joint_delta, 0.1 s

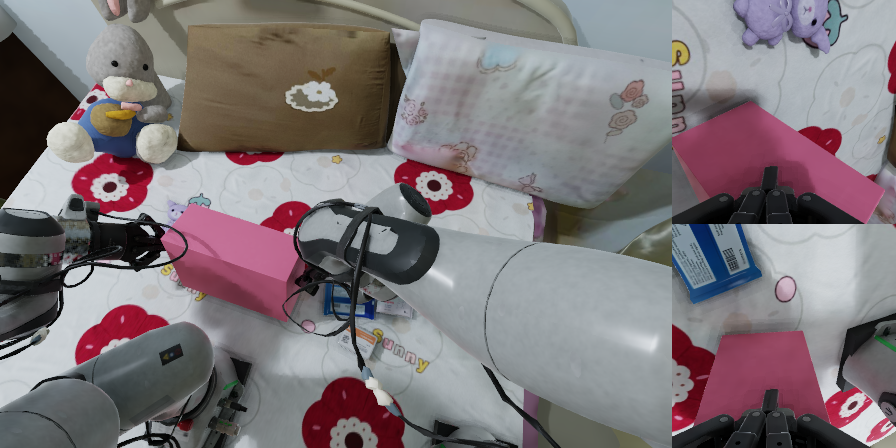R joints 21 8 30 -140 60 144 97, 253 144 141, -32 50 -80, -92 5 40, 0. L joints 42 -20 14 -167 -42 126 6, 261 456 149, 40 -48 -78, 88 -2 47, 0. Camera 104 23 867, 39 10 -92, 26 -97 0

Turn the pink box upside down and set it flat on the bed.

R471589464607437376556501 L469563427580565473325501
